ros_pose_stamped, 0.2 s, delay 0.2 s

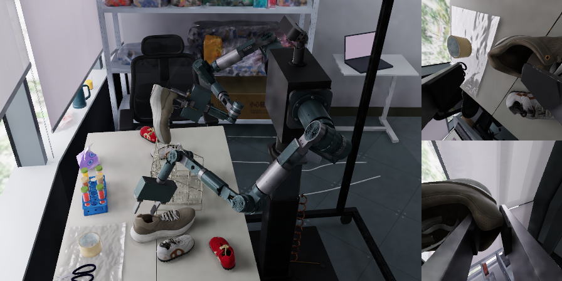R 488 -153 512, 89 -17 43, -44 -4 90, 19. L 633 185 157, 48 10 -87, -81 -32 -49, 76. Camera 500 1497 1386, -9 -82 -56, -99 11 0
right_pose: {position: {x: 0.4881, y: -0.1531, z: 0.5121}, orientation: {x: 0.434, y: 0.315, z: 0.576, w: 0.617}}
right_gripper: {position: 0.0186}
left_pose: {position: {x: 0.6333, y: 0.1853, z: 0.1565}, orientation: {x: -0.792, y: 0.555, z: -0.174, w: 0.186}}
left_gripper: {position: 0.0755}

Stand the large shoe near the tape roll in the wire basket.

right_pose: {position: {x: 0.4881, y: -0.1539, z: 0.5032}, orientation: {x: 0.434, y: 0.314, z: 0.577, w: 0.616}}
right_gripper: {position: 0.0000}
left_pose: {position: {x: 0.6349, y: 0.1812, z: 0.1526}, orientation: {x: -0.781, y: 0.572, z: -0.176, w: 0.179}}
left_gripper: {position: 0.0574}
